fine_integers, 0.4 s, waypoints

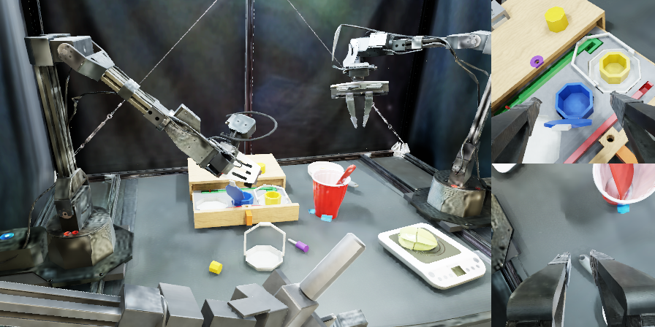R 153 -248 226, -51 13 -85, 45 88 -13, 14. L 102 95 131, 70 -50 -51, -66 -73 -19, 59. Camera -745 287 525, 90 -21 -39, -23 -97 1
15334,-24751,22569,-6462,-25005,14,1448,10223,9525,13080,23536,-10514,14355,5920

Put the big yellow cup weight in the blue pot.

15338,-24747,22593,-6451,-25012,4,1525,11805,3736,12304,27167,-12008,8320,6024
